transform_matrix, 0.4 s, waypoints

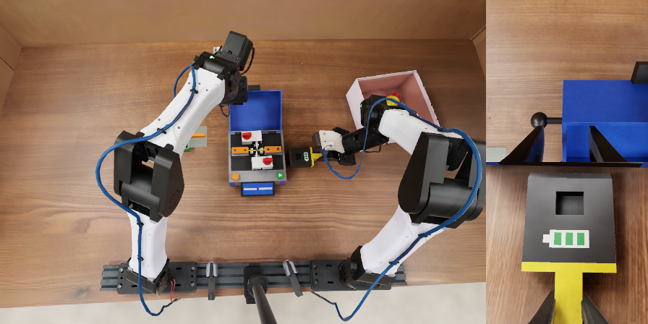R 326 -208 20, -3 57 -82, 100 3 -2, 16. L 475 62 114, 37 -1 -93, 2 -100 2, 31. Camera 63 31 787, 31 -1 -95, -1 -100 0
right matrix: -0.015 0.999 -0.031 0.326 0.819 0.030 0.573 -0.208 0.573 -0.017 -0.819 0.020; gripper: 0.016
left matrix: 0.929 0.022 0.370 0.475 0.026 -1.000 -0.006 0.062 0.370 0.016 -0.929 0.114; gripper: 0.031

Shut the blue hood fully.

right matrix: -0.012 1.000 -0.005 0.325 0.815 0.013 0.580 -0.196 0.580 0.003 -0.815 0.033; gripper: 0.001
left matrix: 0.939 0.018 0.345 0.472 0.016 -1.000 0.010 0.063 0.345 -0.004 -0.939 0.097; gripper: 0.030
